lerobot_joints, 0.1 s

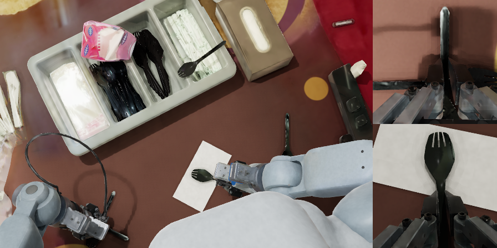R joints -43 40 -61 97 38 -20 13, 204 -104 15, 23 38 -90, 85 -52 0, 9. L joints 59 -42 18 -83 35 -25 60, 179 230 17, -29 -30 -91, -72 70 0, 8. Camera 96 30 1449, 19 -7 -98, -34 -94 0
{"right_j1.pos": -43.4, "right_j2.pos": 39.7, "right_j3.pos": -61.5, "right_j4.pos": 96.6, "right_j5.pos": 38.0, "right_j6.pos": -20.3, "right_j7.pos": 12.8, "right_grip.pos": 9, "left_j1.pos": 59.0, "left_j2.pos": -41.7, "left_j3.pos": 17.9, "left_j4.pos": -83.3, "left_j5.pos": 34.8, "left_j6.pos": -25.0, "left_j7.pos": 60.3, "left_grip.pos": 8}

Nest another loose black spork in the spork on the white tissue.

{"right_j1.pos": -43.4, "right_j2.pos": 39.7, "right_j3.pos": -61.5, "right_j4.pos": 96.6, "right_j5.pos": 38.0, "right_j6.pos": -20.3, "right_j7.pos": 12.8, "right_grip.pos": 24, "left_j1.pos": 59.6, "left_j2.pos": -39.8, "left_j3.pos": 17.2, "left_j4.pos": -88.1, "left_j5.pos": 32.8, "left_j6.pos": -22.6, "left_j7.pos": 62.5, "left_grip.pos": 0}
